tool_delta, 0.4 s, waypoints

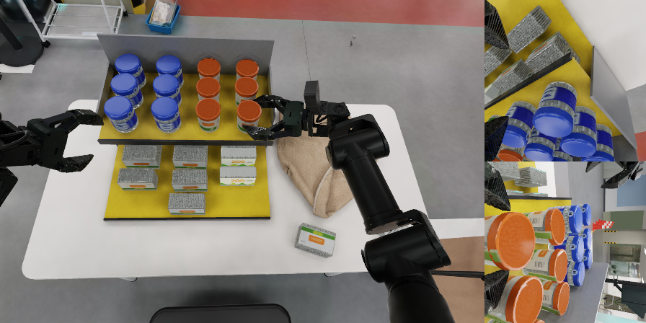R 46 670 475, -93 28 23, 24 0 97, 75. L -304 629 358, 42 76 49, 38 -64 67, 83. Camera 866, 5 89 44, 100 -6 0

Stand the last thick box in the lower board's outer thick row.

R502498445501498499501 L500500500500500500499
